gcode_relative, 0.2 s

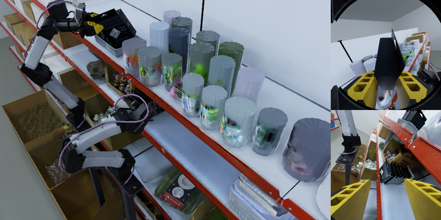R 139 -92 246, 33 90 -28, 82 -13 55, 67. L 157 73 603, 65 -76 11, -73 -65 -22, 30. Camera -344 -961 1118, 47 58 -67, 77 -63 0

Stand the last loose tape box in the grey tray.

T1 G91 G1 X0.0 Y0.0 Z0.0 A0.0 B0.0 C0.0 S67.8
T2 G91 G1 X31.4 Y41.7 Z8.8 A-3.2 B1.8 C14.0 S0.0
